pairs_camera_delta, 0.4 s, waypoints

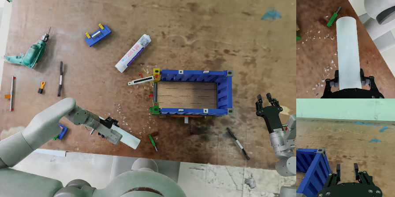R 442 -1 898, -14 -92 38, 99 -14 3, 29. L -155 141 1050, 43 35 83, -50 86 -10, 44. Camera 1150, 0 -12 -99

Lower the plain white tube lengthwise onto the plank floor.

R: position x=+0 y=+0 z=+0 rotation rx=+0.1 ry=+0.0 rz=-0.1 grip=+1 | L: position x=+89 y=-50 z=-113 rotation rx=-4.8 ry=+7.3 rz=-3.6 grip=-44
